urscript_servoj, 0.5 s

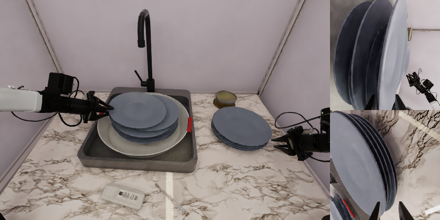R joints -20 80 38 -18 -31 51, 316 -425 78, 58 33 -74, -67 -33 -67, 23. L joints -9 103 63 -4 46 -54, 420 216 139, 39 -79 -47, 19 -44 88, 24. Camera -79 1 563, 77 -1 -64, 0 -100 2
servoj([-0.3445, 1.3924, 0.6641, -0.3218, -0.5396, 0.8946]) # right
rq_move(193) # right
servoj([-0.1570, 1.8037, 1.1050, -0.0747, 0.8113, -0.9400]) # left
rq_move(190) # left

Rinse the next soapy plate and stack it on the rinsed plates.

servoj([-0.3425, 1.3698, 0.6760, -0.3331, -0.5689, 0.8612]) # right
rq_move(191) # right
servoj([-0.1583, 1.8062, 1.1093, -0.0768, 0.8163, -0.9400]) # left
rq_move(189) # left
